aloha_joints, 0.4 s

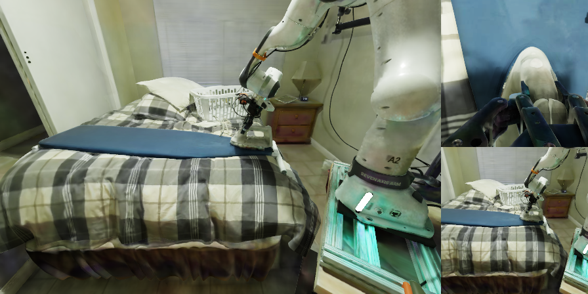R joints -23 25 -4 -125 56 155 76, 540 -249 123, 35 17 -92, 47 -88 1, 32. Camera 150 585 493, 48 -74 -46, -84 -55 1
[-0.395, 0.436, -0.073, -2.178, 0.982, 2.704, 1.321, 0.37]

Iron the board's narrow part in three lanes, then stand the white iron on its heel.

[-0.355, 0.466, -0.099, -2.155, 0.933, 2.715, 1.402, 0.00]
